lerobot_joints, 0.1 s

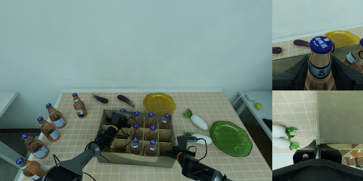R joints 48 74 -41 -46 43 81, 270 -159 148, 63 -4 -77, 6 100 0, 4. L joints -21 94 -51 -1 -18 -1, 454 124 190, 88 -31 -35, -33 -94 0, 41. Camera -51 59 905, 70 -1 -71, -1 -100 1
{"right_j1.pos": 47.6, "right_j2.pos": 74.5, "right_j3.pos": -41.3, "right_j4.pos": -45.9, "right_j5.pos": 43.2, "right_j6.pos": 81.4, "right_grip.pos": 4, "left_j1.pos": -20.7, "left_j2.pos": 93.8, "left_j3.pos": -51.3, "left_j4.pos": -0.9, "left_j5.pos": -18.2, "left_j6.pos": -0.8, "left_grip.pos": 41}

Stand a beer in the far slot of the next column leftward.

{"right_j1.pos": 47.6, "right_j2.pos": 74.5, "right_j3.pos": -41.3, "right_j4.pos": -45.9, "right_j5.pos": 43.2, "right_j6.pos": 81.4, "right_grip.pos": 0, "left_j1.pos": -20.8, "left_j2.pos": 95.2, "left_j3.pos": -49.7, "left_j4.pos": 0.5, "left_j5.pos": -19.5, "left_j6.pos": -2.0, "left_grip.pos": 0}
